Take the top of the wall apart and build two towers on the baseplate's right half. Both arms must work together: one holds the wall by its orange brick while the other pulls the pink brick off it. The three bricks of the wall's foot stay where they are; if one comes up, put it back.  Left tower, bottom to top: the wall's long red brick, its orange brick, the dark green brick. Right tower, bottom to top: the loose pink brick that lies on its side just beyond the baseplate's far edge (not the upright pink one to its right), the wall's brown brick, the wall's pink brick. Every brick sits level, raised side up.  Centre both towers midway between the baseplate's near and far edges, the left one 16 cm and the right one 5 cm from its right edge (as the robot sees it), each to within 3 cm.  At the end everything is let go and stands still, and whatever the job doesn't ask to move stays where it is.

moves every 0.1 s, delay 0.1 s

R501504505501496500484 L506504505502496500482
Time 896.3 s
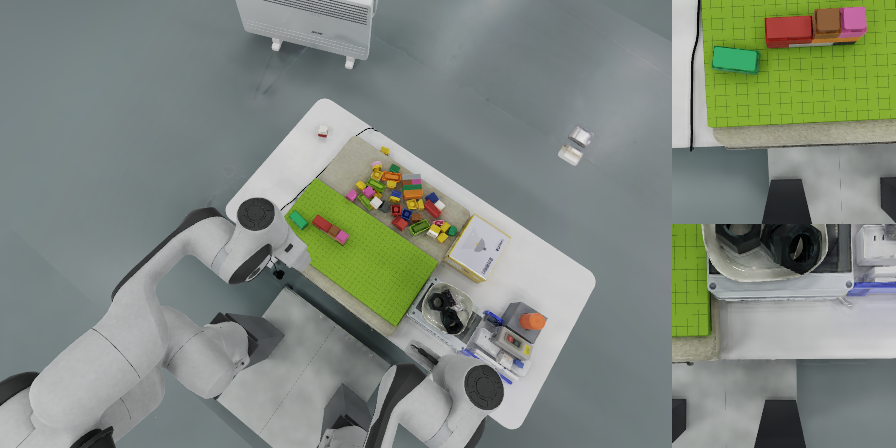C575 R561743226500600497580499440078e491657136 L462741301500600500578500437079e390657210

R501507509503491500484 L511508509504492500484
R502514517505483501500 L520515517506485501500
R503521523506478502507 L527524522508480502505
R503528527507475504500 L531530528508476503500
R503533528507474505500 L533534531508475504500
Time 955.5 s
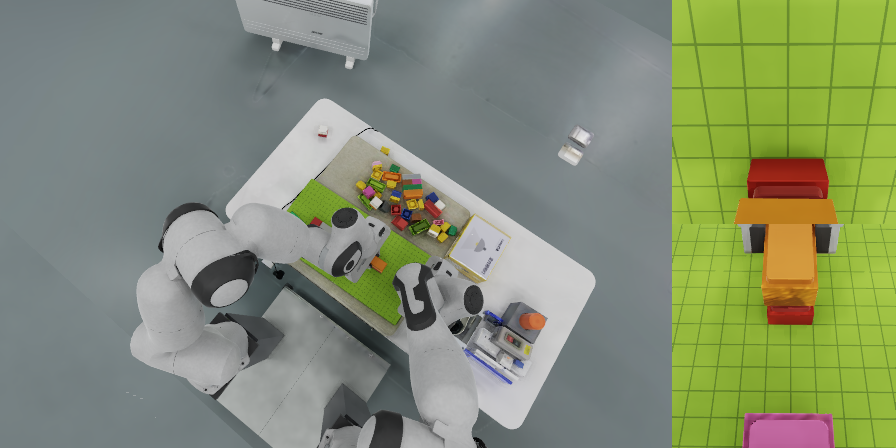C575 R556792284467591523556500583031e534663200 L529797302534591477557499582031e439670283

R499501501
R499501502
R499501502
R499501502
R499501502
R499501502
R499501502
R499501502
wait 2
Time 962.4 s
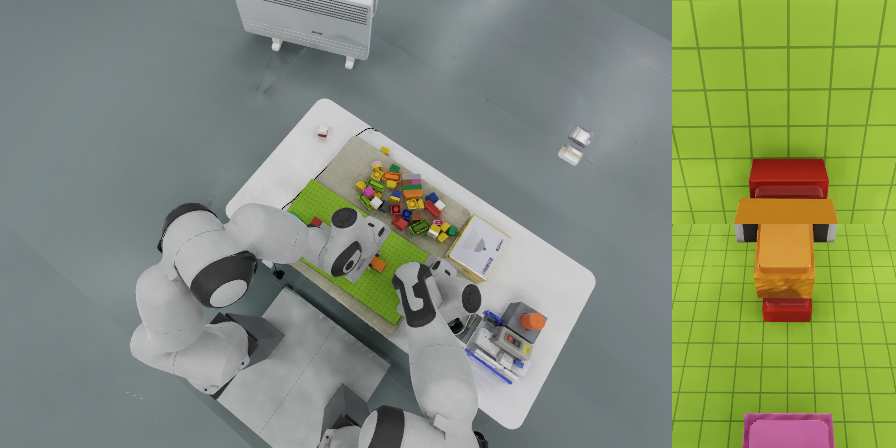C575 R555795285467592523556500583031e535665202 L529797302534591477558499582031e439670283

R499512496 L502501500
R499512496 L502501500
R499512496 L502501500
R499512496 L502501500
R499512496 L502501500
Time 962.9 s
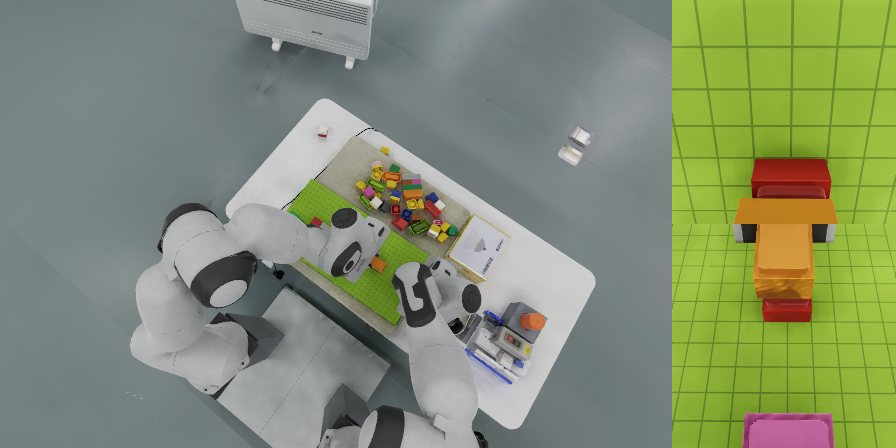C575 R555795285467592523556500583031e535665202 L529797302534591477557499582031e439670283

R499512496 L502501501
R499512496 L502501501
R499512496 L502501501
R499512496 L502501501
R499512496 L502502501
R499512496 L502503501
R499512496 L502505501
R499512496 L502508501
R499512496 L502509501
R499512496 L502510501
R499512496 L502509502501497500490
R499512496 L502508503501494500490
R499512496 L503506503501500500490
R499512496 L503505503501508499490
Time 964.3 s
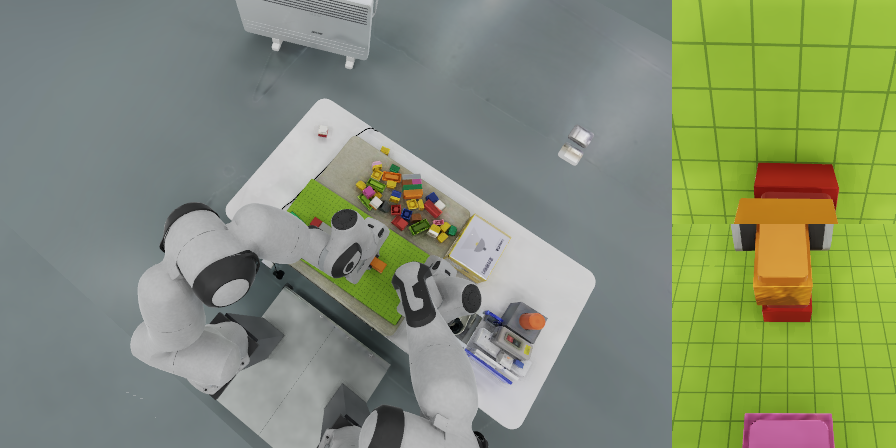C575 R555795285467592523556500583031e535665202 L529798301534591478555500583031e440671284

R499512496 L503504503501503499490
R499512496 L502503504500496499490
R499512496 L503504505500499500490
R499512496 L503504505500505499490
R499512496 L503504505501504499490
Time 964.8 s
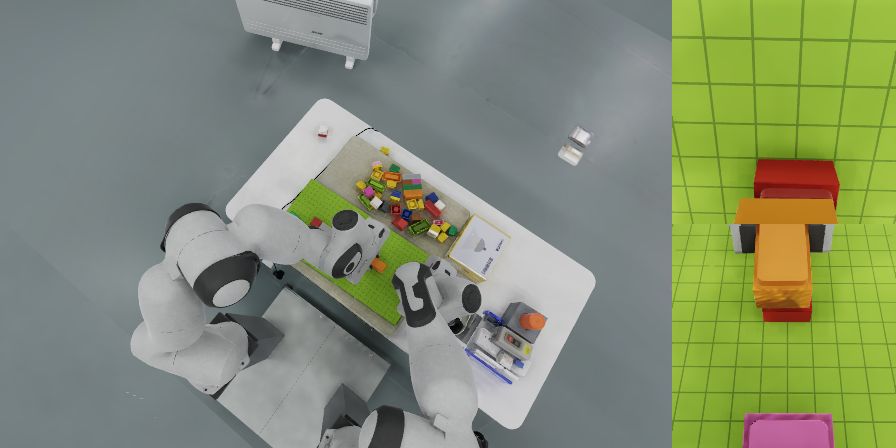C575 R555795285467592523556500583031e535665202 L530798301534591478556500583031e440671283

R499512496 L502504504500502499490
R499512496 L502505504
R499512496 L502505504
R499512496 L502505504
R499512496 L502505504
R499512496 L502505504
R499512496 L502505504
R499512496 L501504504
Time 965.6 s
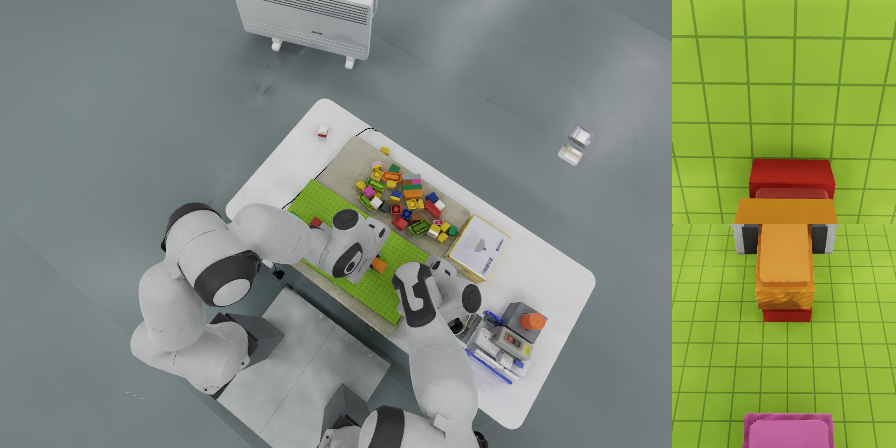C575 R555795285467592523556500583031e535665202 L530799302534591477556500583031e440671284

R499512496 L500503502
R499512496 L499503501
R499512496 L498503500
R499512496 L498502500
R499512496 L497497500
